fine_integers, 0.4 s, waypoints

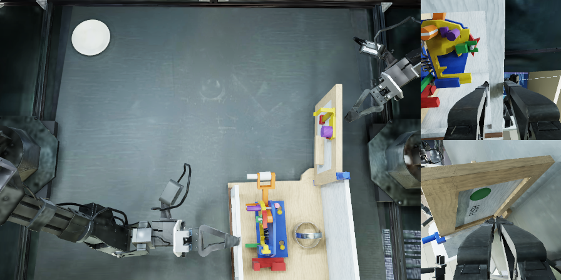R 87 -301 105, -48 74 -48, 27 -40 -88, 0. L -173 -43 159, 5 -100 4, 1 4 100, 18. Camera -122 3 857, 20 0 -98, 1 -100 0
8703,-30066,10451,-20031,-5992,3459,0,-17252,-4267,15856,15288,492,276,1751

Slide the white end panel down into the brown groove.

8818,-28391,10488,-19960,-5882,3466,0,-17214,-4362,15940,15379,481,279,3185
